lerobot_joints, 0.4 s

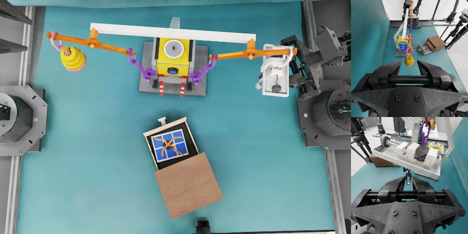R joints -71 -23 73 79 73 -138, 68 -235 145, -27 90 -35, 96 29 1, 17. L joints 90 -46 43 120 -95 -92, 114 290 308, -6 -86 -51, -100 6 2, 49. Camera -150 0 778, 20 -1 -98, -2 -100 0
{"right_j1.pos": -71.4, "right_j2.pos": -23.0, "right_j3.pos": 73.3, "right_j4.pos": 78.8, "right_j5.pos": 72.7, "right_j6.pos": -138.3, "right_grip.pos": 27, "left_j1.pos": 89.9, "left_j2.pos": -45.7, "left_j3.pos": 42.6, "left_j4.pos": 120.1, "left_j5.pos": -95.3, "left_j6.pos": -91.8, "left_grip.pos": 79}

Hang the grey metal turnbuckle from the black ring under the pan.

{"right_j1.pos": -71.5, "right_j2.pos": -19.4, "right_j3.pos": 74.9, "right_j4.pos": 80.4, "right_j5.pos": 71.8, "right_j6.pos": -143.4, "right_grip.pos": 2, "left_j1.pos": 89.9, "left_j2.pos": -45.7, "left_j3.pos": 42.6, "left_j4.pos": 120.1, "left_j5.pos": -95.3, "left_j6.pos": -91.8, "left_grip.pos": 79}
